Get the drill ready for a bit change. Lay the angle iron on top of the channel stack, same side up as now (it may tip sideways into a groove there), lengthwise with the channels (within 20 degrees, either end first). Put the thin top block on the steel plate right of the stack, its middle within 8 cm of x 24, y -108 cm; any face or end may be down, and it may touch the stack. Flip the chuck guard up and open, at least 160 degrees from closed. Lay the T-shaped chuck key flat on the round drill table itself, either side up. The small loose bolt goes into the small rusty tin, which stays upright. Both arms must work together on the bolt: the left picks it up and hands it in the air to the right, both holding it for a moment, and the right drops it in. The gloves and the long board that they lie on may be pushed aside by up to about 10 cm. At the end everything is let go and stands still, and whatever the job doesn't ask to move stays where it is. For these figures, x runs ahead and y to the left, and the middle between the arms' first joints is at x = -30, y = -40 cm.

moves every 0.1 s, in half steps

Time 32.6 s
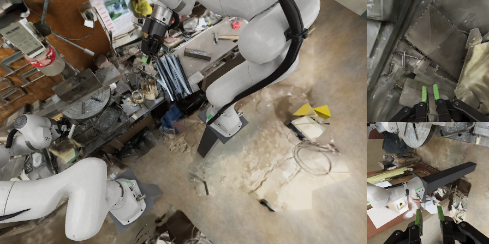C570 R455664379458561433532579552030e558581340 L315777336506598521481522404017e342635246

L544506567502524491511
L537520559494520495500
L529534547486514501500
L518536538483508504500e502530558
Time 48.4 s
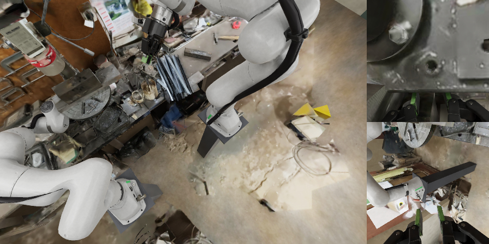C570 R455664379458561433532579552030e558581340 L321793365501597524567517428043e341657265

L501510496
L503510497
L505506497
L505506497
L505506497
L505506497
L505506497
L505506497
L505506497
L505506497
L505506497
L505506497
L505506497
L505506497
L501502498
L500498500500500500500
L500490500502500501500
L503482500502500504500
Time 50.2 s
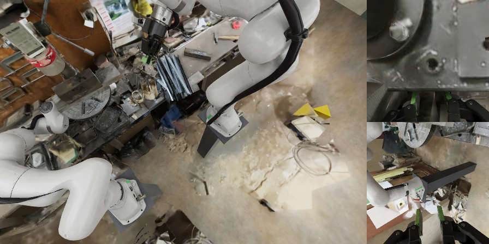C570 R455664379458561433532579552030e558581340 L321793365501597525567518428043e341657264

L506474492502500501500
L510474482500500497500
L514478473498500493500
L518478466499500492500
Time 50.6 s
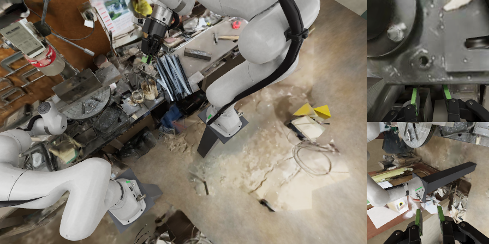C570 R455664379458561433532579552030e558581340 L323788361503597524568516428043e340652260

L521476465499500492500e491480457
L520476462500498490500
L505476463502500491500
L491474464505502494500
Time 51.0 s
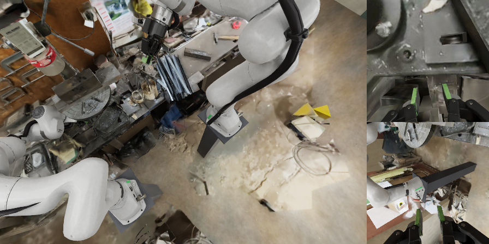C570 R455664379458561433532579552030e558581340 L325784354509596525569512428043e338649252

L490482481
L499492494
L506498505
L502498504
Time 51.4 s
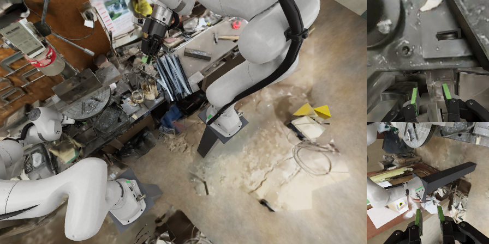C570 R455664379458561433532579552030e558581340 L325783352511596526568512428043e338649249

L497498497
hold
hold
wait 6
L505510512499498504500
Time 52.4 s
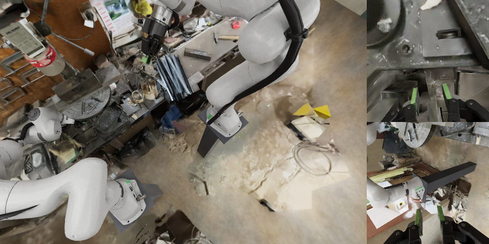C570 R455664379458561433532579552030e558581340 L325783352510596526569512428043e338648250

L513520526498498509500
L504524537497500510500
L489520535498500509500
L476516527502500507500
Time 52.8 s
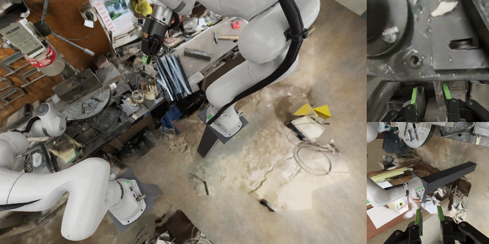C570 R455664379458561433532579552030e558581340 L325786358504597525568515428043e340649258

L481518520502502507500
L484516523
L485514524501500506500
L490516518499498504500
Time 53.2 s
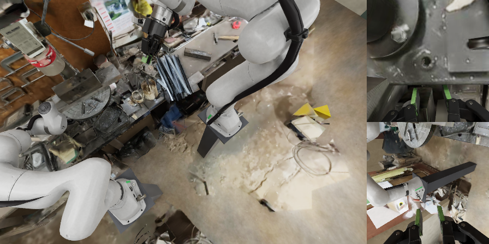C570 R455664379458561433532579552030e558581340 L322789363501597526567519428043e340653261

L493516512
L495514509
L496516502
L498516499497500500500
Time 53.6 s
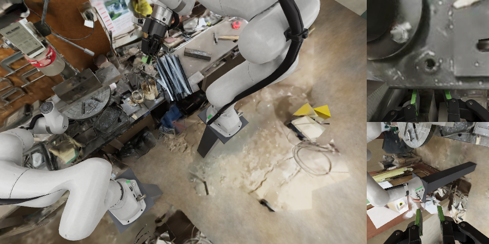C570 R455664379458561433532579552030e558581340 L321792364500597525567519428043e341655263

L499514502
L497508503e498514496
L500506500e496514492
L500504497
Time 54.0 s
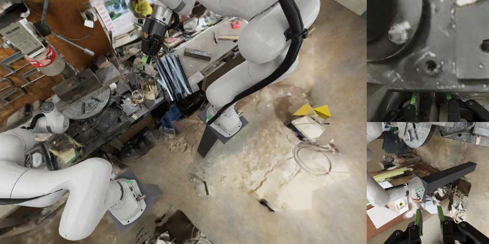C570 R455664379458561433532579552030e558581340 L321793364499597524567519428043e341657264

L500504497
L501504498
hold
hold
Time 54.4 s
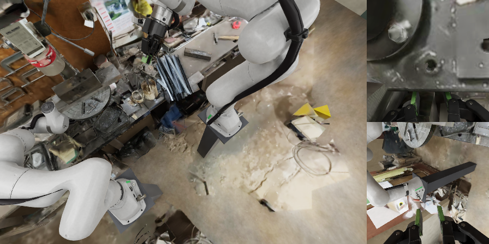C570 R455664379458561433532579552030e558581340 L321793364499597524567519428043e340657263

hold
hold
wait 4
L503500497501498496500
L503500497501496493500
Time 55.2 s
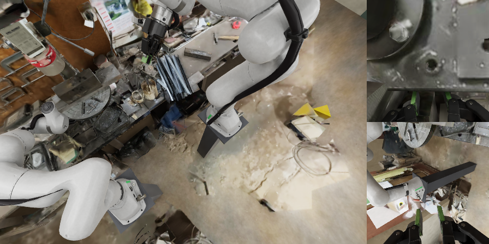C570 R455664379458561433532579552030e558581340 L321793364500597525568518429043e340658262

L501500496502496491500
L501498496501496493500
L501502496
L503504497
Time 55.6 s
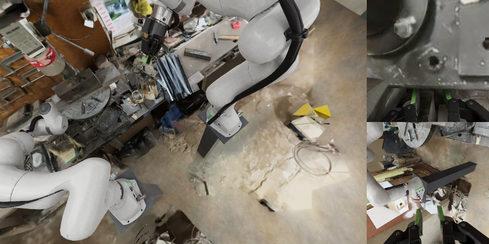C570 R455664379458561433532579552030e558581340 L321793364503597526570516431043e339659260

L503506497497500497500
L501510498
L501510498
L501510498
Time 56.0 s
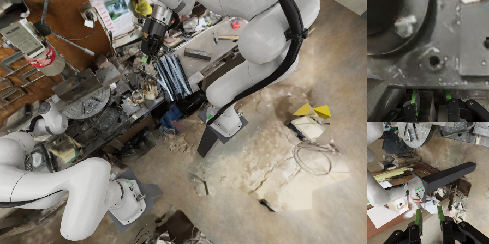C570 R455664379458561433532579552030e558581340 L320793364504597525570515431043e339660260

L501510498
L501510498
L501510498
L501510498
L501510498
L501510498
L501510498
L501510498
L501510498
L501510498
L501510498
L501510498
L501510498
L501506498
L501504498
L500500500
L500496500
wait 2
L503496497502500501494
L504496495502500501494
L503496497
hold
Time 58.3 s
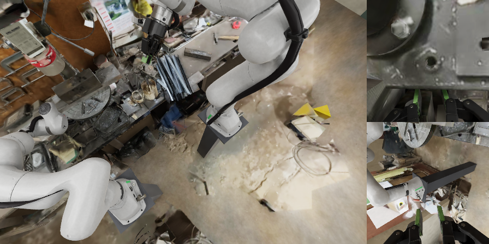C570 R455664379458561433532579552030e558581340 L321793364504597525570515430037e339659260

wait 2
L499500502
L499502502
L499504502
L497506503
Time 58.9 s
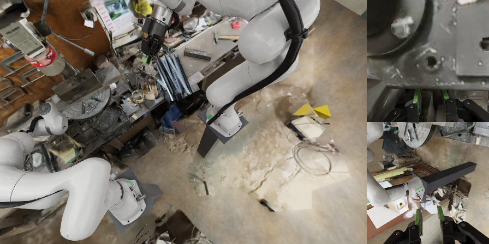C570 R455664379458561433532579552030e558581340 L321793364504597526570516431037e339659260

L497508503
L497508503
L497508503
L497508503
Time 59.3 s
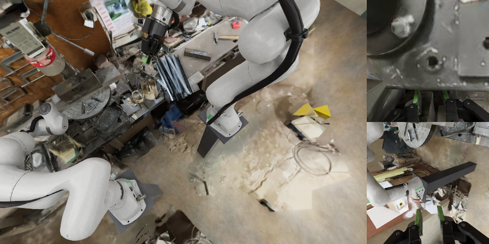C570 R455664379458561433532579552030e558581340 L321794364504597526570516431037e340660261

L497508503
L497508503
L497508503
L497508503
L497508503
L497508503
L497508503
L497508503
L497508503
L497508503
L497508503
L497508503
L497508503
L499506502497500497500
L499506502
L500506500498500496500
L500506500498500496500
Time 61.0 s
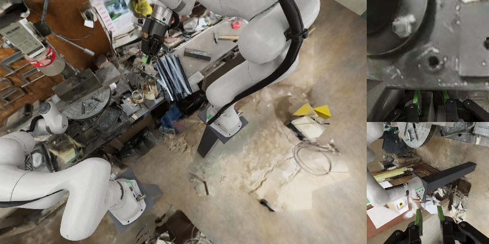C570 R455664379458561433532579552030e558581340 L321794364505597524571514431037e340660261

L500506500
L500506500
L500504500
L500504500
L500504500
L500504500
L500504500
L500504500
L500504500
L500504500
L500504500
L500504500
L500504500
L501504498
L501504498497500497500
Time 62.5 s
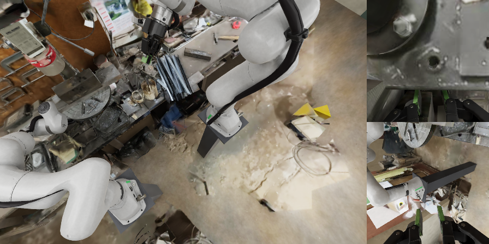C570 R455664379458561433532579552030e558581340 L321794364506597524571513431037e339661260

L503504497
L503502497
L503502497
L503502497
L503502497
L503502497
L503502497
L503502497
L503502497
L503502497
L503502497
L504502498
L504502498
L503502497
L503502497
L504502498497500497494
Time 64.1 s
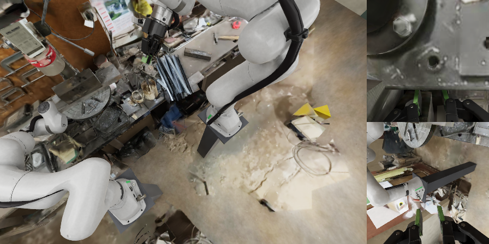C570 R455664379458561433532579552030e558581340 L321794364506597523571512430036e339661260

L503502497497500497494
hold
hold
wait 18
L503498500502500501490
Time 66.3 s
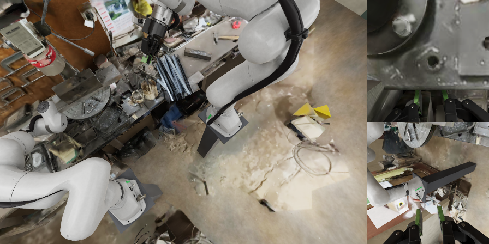C570 R455664379458561433532579552030e558581340 L321794363507597522571511430035e339661260

L503494500
L503490500503500503490
L504484498
L505476497
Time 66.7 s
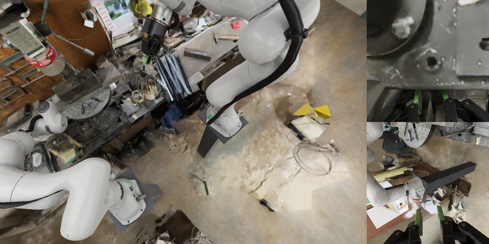C570 R455664379458561433532579552030e558581340 L322793363506597523571512430035e339659260

L507474495
L510474488500502500490
L514478483498504499490
L515480476498504496490
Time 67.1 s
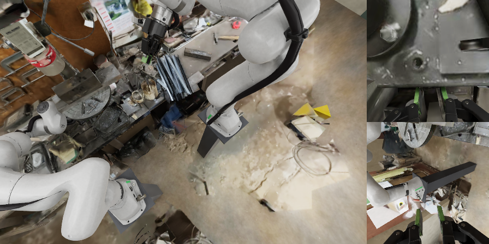C570 R455664379458561433532579552030e558581340 L325790359508598521569509428035e339655257

L516482474498504496490
L513480469501504496490
L510478469501504496490
L505476468502504494490
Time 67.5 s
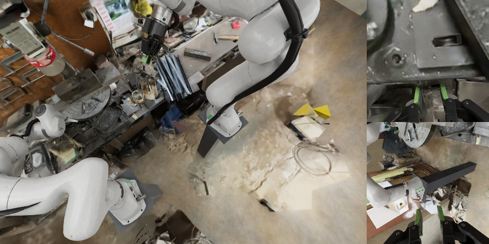C570 R455664379458561433532579552030e558581340 L328788352513597519567505426035e338653252

L504478470502502494490
L501482486
L498488499
L495492509
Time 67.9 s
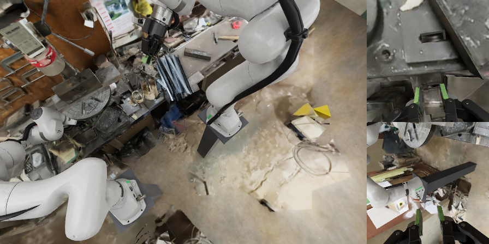C570 R455664379458561433532579552030e558581340 L330787348516597519567504426035e338651248

L494492508
L491492505
L493492505
L496494505
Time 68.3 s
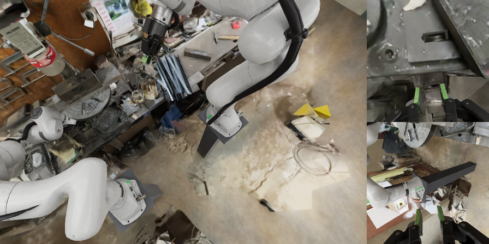C570 R455664379458561433532579552030e558581340 L329786349515597520567504426035e338651248

L499496502
hold
hold
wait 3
L496480489500500497490
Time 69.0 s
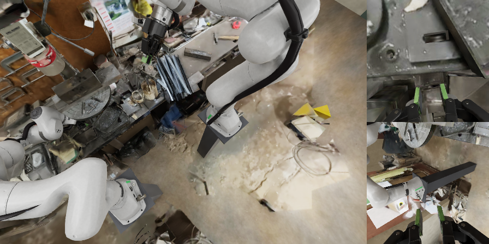C570 R455664379458561433532579552030e558581340 L329785349515597520567505426035e338650247

L494460479499500494490
L489434457501502493490
L488426446504502495490
L487422430509502502490
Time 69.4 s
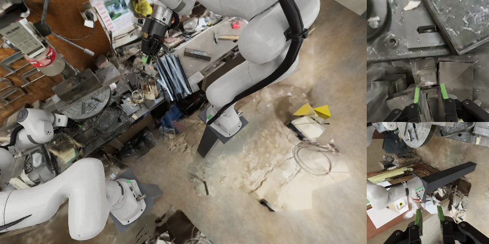C570 R455664379458561433532579552030e558581340 L326772340518596522567504426035e340641235

L487422422512504507490
L498420418512500507490e538436397
L508418418508498506490e549436403
L518418421503498505490
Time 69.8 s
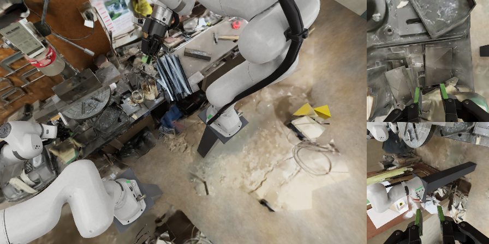C570 R455664379458561433532579552030e558581340 L324758325513595528567512427035e346629218

L521418421499496504490
L527412426500496503490
L531406430502496501490
L541398438501496498490
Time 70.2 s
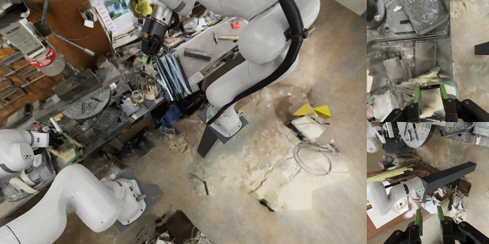C570 R455664379458561433532579552030e558581340 L330737309510595530570515430035e365613201

L547392446501498496490
L557386459504500493490e610488409
L562382465505498491490
L569380476506498489490
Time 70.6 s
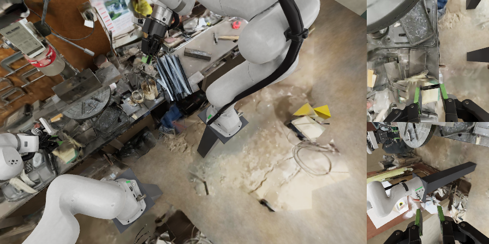C570 R455664379458561433532579552030e558581340 L340717301514594532572513432035e385609186

L571380480503500490490
L579386492503498490490
L585390500505496488490
L601410516503494490490
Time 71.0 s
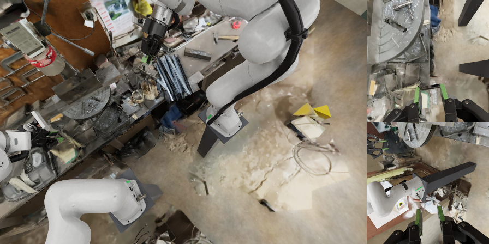C570 R455664379458561433532579552030e558581340 L360691300522591536575508434035e401618172

L607424523502492491490
L617452544501492493490
L616468554501490493490
L616488567501488493490
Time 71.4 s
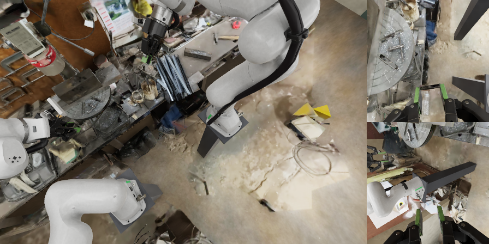C570 R455664379458561433532579552030e558581340 L385682309525589538579503439035e402620170

L615496574501488496490
L611504576501490496490
L607504580503492497490
R492516488 L605504586505494494490
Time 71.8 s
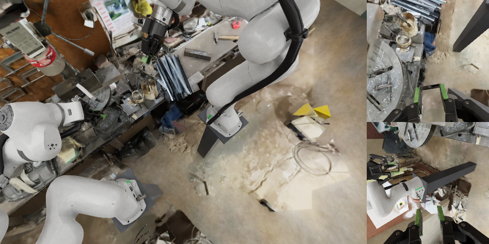C570 R455664379458561433532579552030e558581340 L409683325526587541583501445035e393610181

R483530476 L603506589508494494490
R474546463 L598508595511496493490
R470548460 L594508600512498495490
R470548460 L586508597512500492490
